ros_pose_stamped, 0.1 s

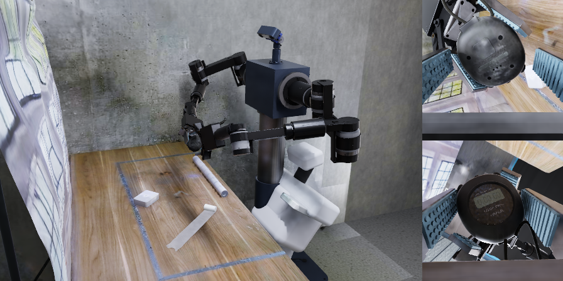R 481 213 301, 24 95 -22, -88 11 -46, 66. L 481 213 303, 18 -87 -46, -11 44 -89, 82. Camera 932 1684 880, -31 -88 -34, -94 34 0
right_pose: {position: {x: 0.4811, y: 0.2129, z: 0.3009}, orientation: {x: -0.616, y: 0.479, z: 0.253, w: 0.573}}
right_gripper: {position: 0.0655}
left_pose: {position: {x: 0.4811, y: 0.2126, z: 0.3029}, orientation: {x: -0.093, y: 0.848, z: -0.519, w: 0.050}}
left_gripper: {position: 0.0819}

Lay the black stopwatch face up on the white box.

right_pose: {position: {x: 0.4800, y: 0.2086, z: 0.3019}, orientation: {x: -0.616, y: 0.479, z: 0.253, w: 0.573}}
right_gripper: {position: 0.0588}
left_pose: {position: {x: 0.4807, y: 0.2165, z: 0.3048}, orientation: {x: -0.093, y: 0.848, z: -0.519, w: 0.051}}
left_gripper: {position: 0.0844}
